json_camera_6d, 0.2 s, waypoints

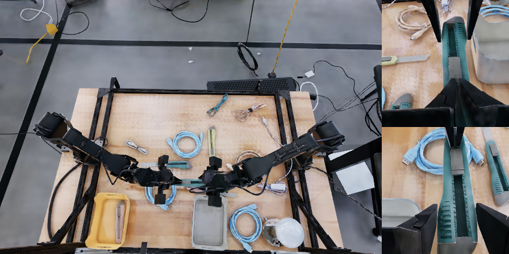R 41 222 908, -68 26 68, 4 -92 39, 35. L -47 215 904, 85 23 47, -3 92 -40, 0. Camera 1033, 0 -41 -91
{"right": {"position": [0.041, 0.222, 0.908], "rotation": [-0.729, -0.296, -0.617, 0.039, -0.918, 0.394], "gripper": 0.035}, "left": {"position": [-0.047, 0.215, 0.904], "rotation": [0.525, -0.325, -0.786, -0.027, 0.917, -0.398], "gripper": 0.000}}

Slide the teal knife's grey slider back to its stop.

{"right": {"position": [0.041, 0.222, 0.908], "rotation": [-0.730, -0.295, -0.616, 0.040, -0.919, 0.393], "gripper": 0.000}, "left": {"position": [-0.033, 0.216, 0.906], "rotation": [0.532, -0.318, -0.785, -0.028, 0.920, -0.391], "gripper": 0.000}}
